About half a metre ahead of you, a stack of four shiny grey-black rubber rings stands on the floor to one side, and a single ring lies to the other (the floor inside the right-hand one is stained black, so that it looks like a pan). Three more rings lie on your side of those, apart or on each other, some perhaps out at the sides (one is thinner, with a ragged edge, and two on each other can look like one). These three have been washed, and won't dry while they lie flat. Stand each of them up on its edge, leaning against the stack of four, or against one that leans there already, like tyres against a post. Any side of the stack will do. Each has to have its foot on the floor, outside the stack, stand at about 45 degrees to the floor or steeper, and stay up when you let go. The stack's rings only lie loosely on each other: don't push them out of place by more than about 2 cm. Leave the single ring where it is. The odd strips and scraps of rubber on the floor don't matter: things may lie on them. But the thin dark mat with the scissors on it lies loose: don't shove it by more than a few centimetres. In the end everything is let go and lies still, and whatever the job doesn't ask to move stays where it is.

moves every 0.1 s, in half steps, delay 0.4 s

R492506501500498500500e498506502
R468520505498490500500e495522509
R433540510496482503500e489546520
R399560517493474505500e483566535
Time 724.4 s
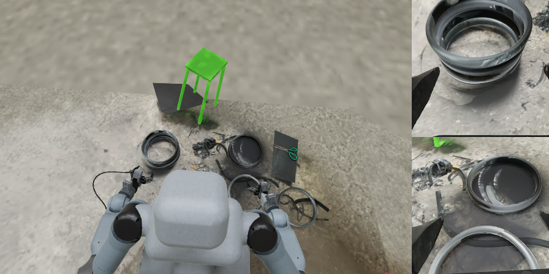C565 R586808319487558580599501516102e598717182 L421808336527560575594501466102e401724197

R370572522491464505500e479584550
R346576525490456503500e476594566
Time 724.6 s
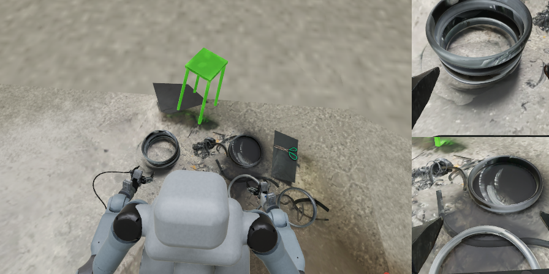C565 R583809319484559579598500520102e597719183 L421808336527560575594501466102e401724197

R326578527490450502500e474598585
R316574526490444500500e473598603
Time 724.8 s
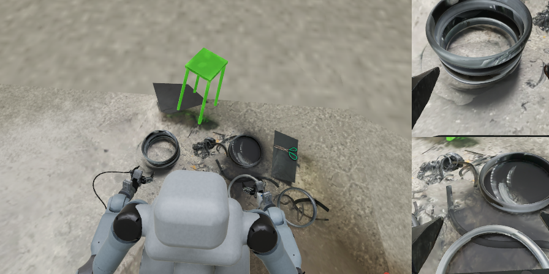C565 R576814320478560577596502526102e596723185 L421808336527560575594501466102e401724197

R319568523489440496500e472594620
R334560523488438490500e472584632
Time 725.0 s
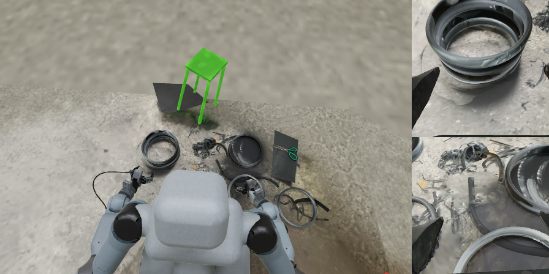C565 R562821322466562571591504540102e594732191 L421808336527560575594501466102e401724197

R354552522491438483500e473570642
R383542526494440477500e473554644
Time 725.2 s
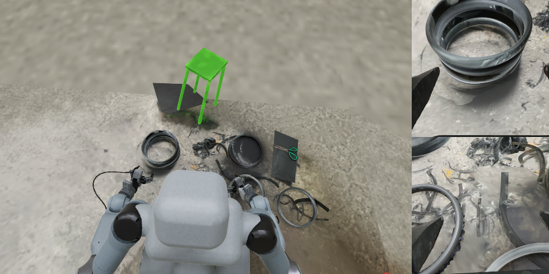C565 R538832324450566556578506562102e590744203 L421808336527560575594501466102e401724197

R415536527494446471500e475538641
R447524534495454468500e476524633
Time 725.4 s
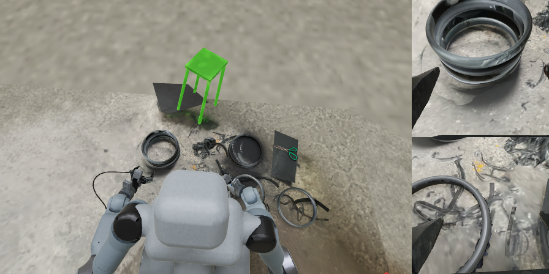C565 R525837325443569545566506574102e588751212 L421808336527560575594501466102e401724197

R471516537499460470500e479510616
R487510536502470473500e485502597
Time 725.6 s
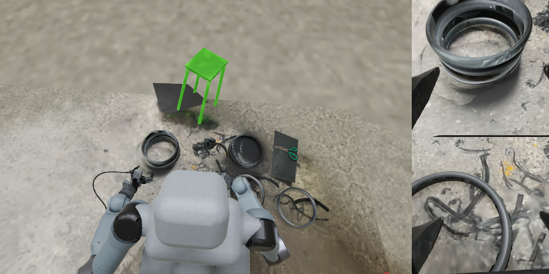C565 R508843327441576525543504590102e585759230 L421808336527560575594501466102e401724197

R499508531501480478500e489498573
R501504520500488486500e491498546
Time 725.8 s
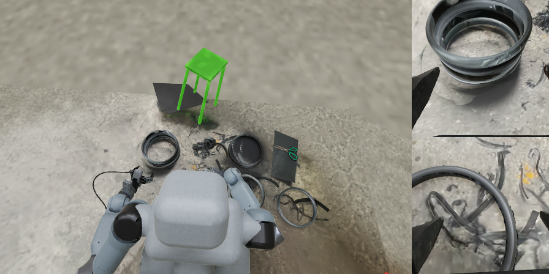C565 R502846330447584513527502596102e582762244 L421808336527560575594501466102e401724197

R502502510499496494500e495498519
hold
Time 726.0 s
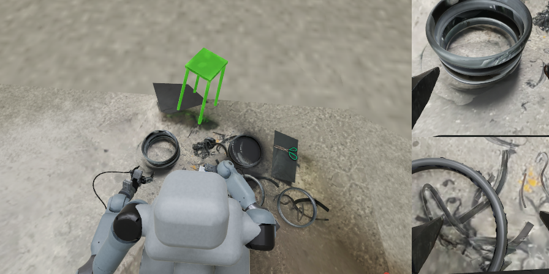C565 R501847334454588508516499599102e581762254 L421808336527560575594501466102e401724197

hold
hold
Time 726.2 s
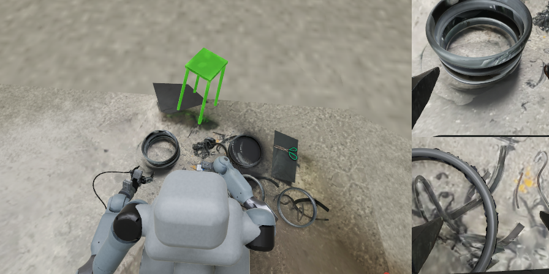C565 R501847336458590507512498599102e580762258 L421808336527560575594501466102e401724197

hold
R500506500500500500460
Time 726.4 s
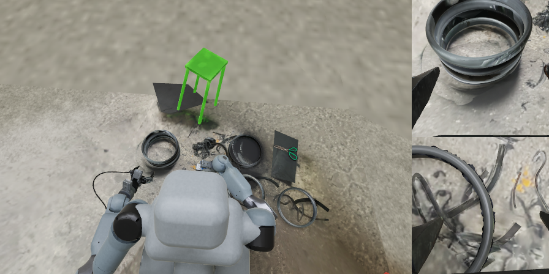C565 R501848337459591506511498599102e579762260 L421808336527560575594501466102e401724197

R500514500500498500460
R502532500502498500467
R504544499502500500486
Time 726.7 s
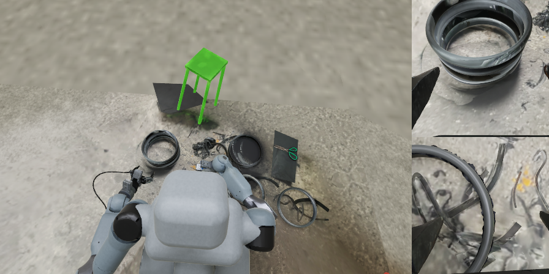C565 R501848337459591506511498599102e579762260 L421808336527560575594501466102e401724197

R505550495
R505552493
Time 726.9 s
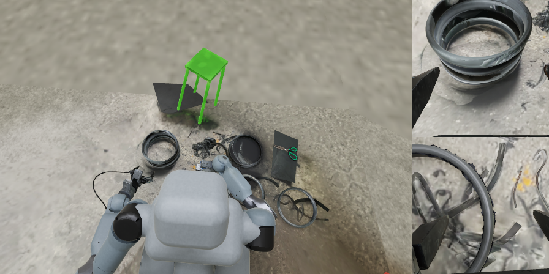C565 R501849336459591505510499599072e579762260 L421808336527560575594501466102e401724197

R503544493
R503536495
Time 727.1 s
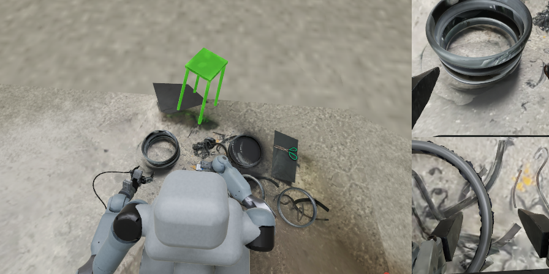C565 R501853337459591507510497599059e578762260 L421808336527560575594501466102e401724197

R500522498500500502460
R500514500500500502460e508496513
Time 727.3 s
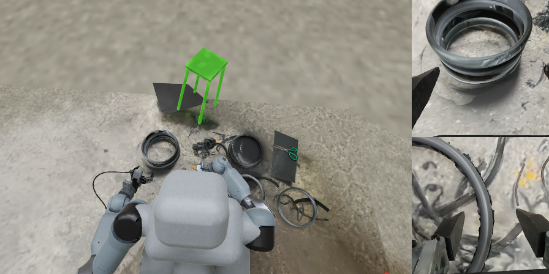C565 R502858337459591507510497599058e577763260 L421808336527560575594501466102e401724197

R500506500500500500460e508496513
R506504501500498498472
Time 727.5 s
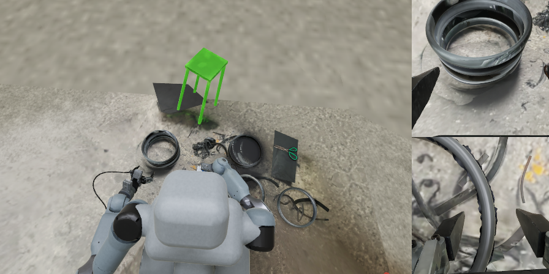C565 R502862336460591506510498599058e575763260 L421808336527560575594501466102e401724197

R505482503506500499484
R505460503514500498486
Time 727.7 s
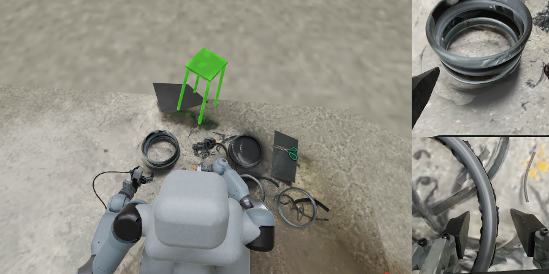C565 R501863336458591506510498599028e576763261 L421808336527560575594501466102e401724197

R499430504522500499486
R489406506528498500487
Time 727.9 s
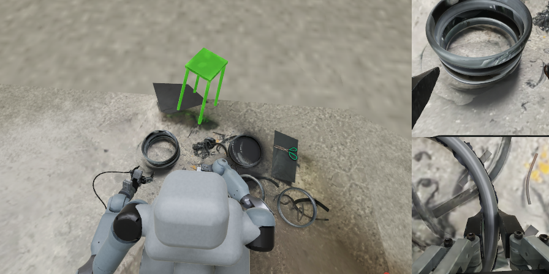C565 R502863336459591506510498600015e576763262 L421808336527560575594501466102e401724197

R464402514529490504490
R440406519525480506490
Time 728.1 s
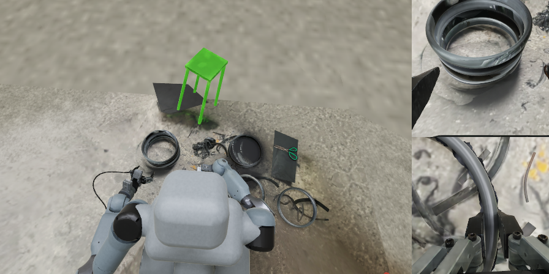C565 R503861336460591508510495599014e578762260 L421808336527560575594501466102e401724197

R424414532523472507490
R419418541521468505490
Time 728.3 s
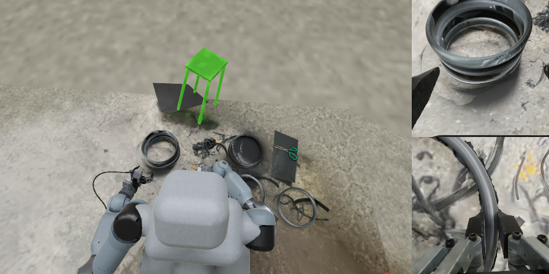C565 R504855337462591516510487599014e581762256 L421808336527560575594501466102e401724197

R416418545521468505490
R412418544521466505490
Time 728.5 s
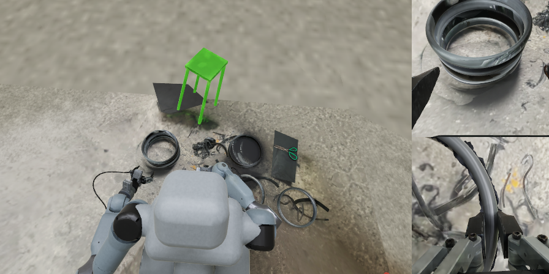C565 R498844338459588524504476597014e584761254 L421808336527560575594501466102e401724197

R414420544519466505490
R416420545519468505490
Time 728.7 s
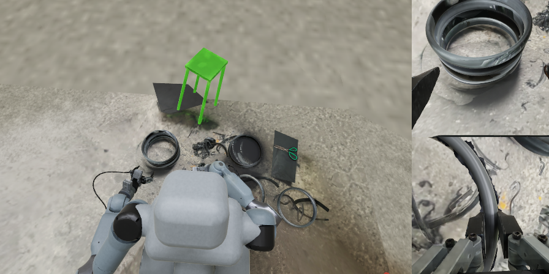C565 R491837342456586525493469595014e584761258 L421808336527560575594501466102e401724197

R437440536517476504490
R453456525512482502490
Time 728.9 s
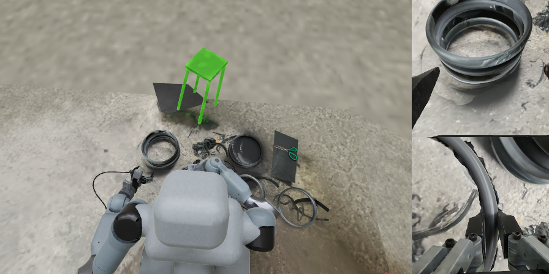C565 R485831345453584525485464592014e582760263 L421808336527560575594501466102e401724197

R477478510506490501490
R489488506
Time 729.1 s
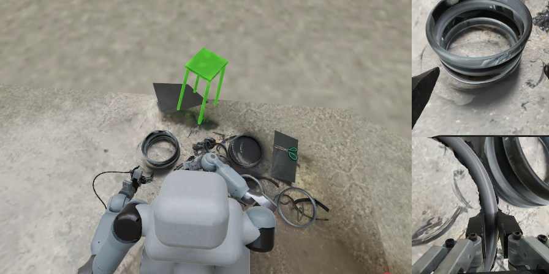C565 R474821350447581525472456585014e579759271 L421808336527560575594501466102e401724197

R496496503
R496494503e505496507
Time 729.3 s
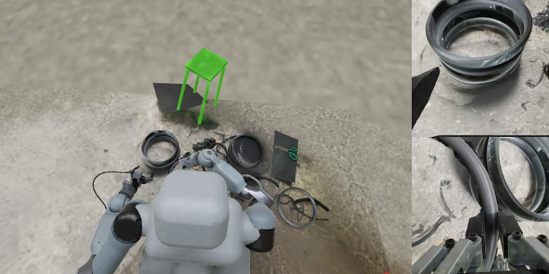C565 R471818352445580525468453582014e578759275 L421808336527560575594501466102e401724197

R496494503
R498494502
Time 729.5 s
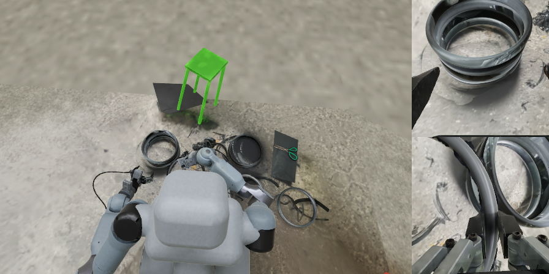C565 R469817353445580525466452581014e577758277 L421808336527560575594501466102e401724197

R498494502
R498496502
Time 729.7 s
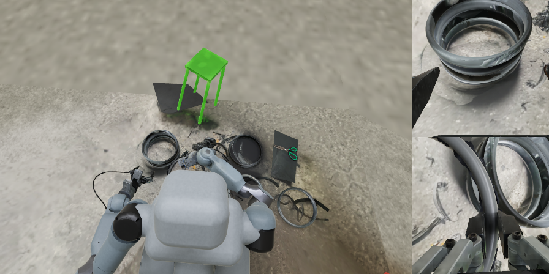C565 R469817353445580524466452581014e577758277 L421808336527560575594501466102e401724197

hold
hold
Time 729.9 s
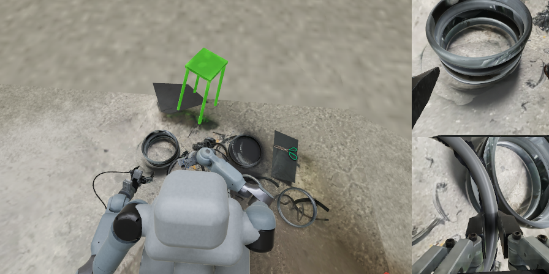C565 R469817353445580525466451580014e577758277 L421808336527560575594501466102e401724197

hold
hold
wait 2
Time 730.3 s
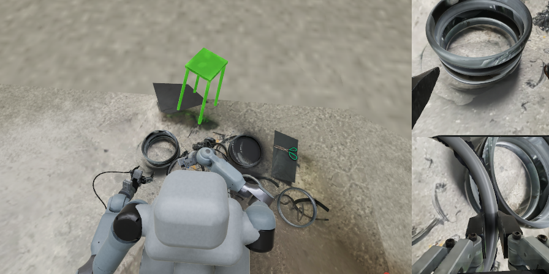C565 R468816353444579525466451580014e577758278 L421808336527560575594501466102e401724197

R492494503503498504490
R483488509507496505490
R468480517516490510490
R455472523524484514490
R449470526527482516490e505492517
R447470526527482516490e504488524
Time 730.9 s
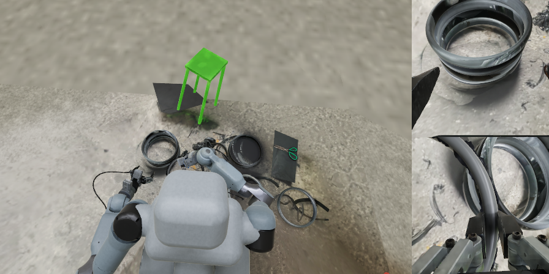C565 R467815354442578526466449579014e577758278 L421808336527560575594501466102e401724197

R450470530527482516490
R452474530527484516490
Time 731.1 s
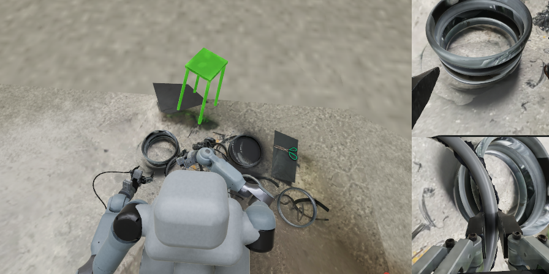C565 R462811357437571529465439571014e577757278 L421808336527560575594501466102e401724197

R452478528522486515490
R453484525518486513490
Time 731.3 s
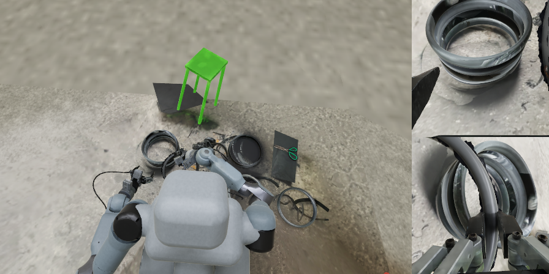C565 R456807359430564532465430562014e578757280 L421808336527560575594501466102e401724197

R460500532513490508490e479486538
R465514536509496503490e474484542
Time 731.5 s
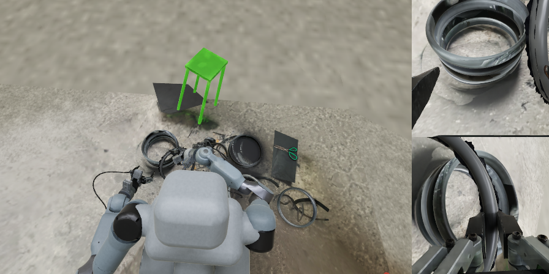C565 R453805362425558533465424555014e577756282 L421808336527560575594501466102e401724197

R471524535
R471530533
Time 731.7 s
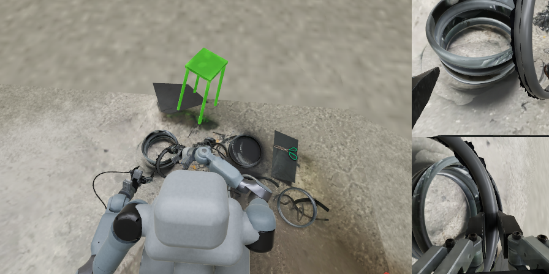C565 R448802364420551533467418547014e575756284 L421808336527560575594501466102e401724197

R480534527498500498490
R487534522495500497490
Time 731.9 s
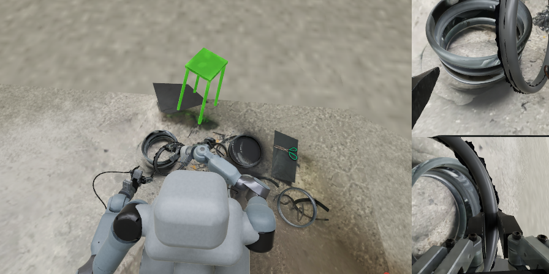C565 R444802368418547533468415542014e573755287 L421808336527560575594501466102e401724197

R492534515495500495490e482484529
R493530509495500497490e488482530
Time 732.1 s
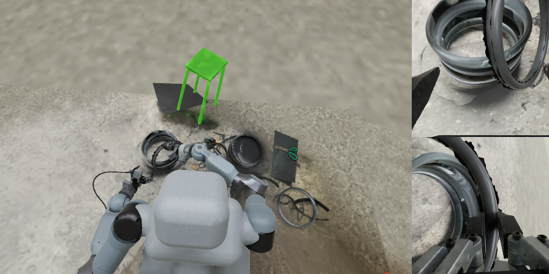C565 R439805372418546533468415541014e569754291 L421808336527560575594501466102e401724197

R497522507
R499516506497500496490
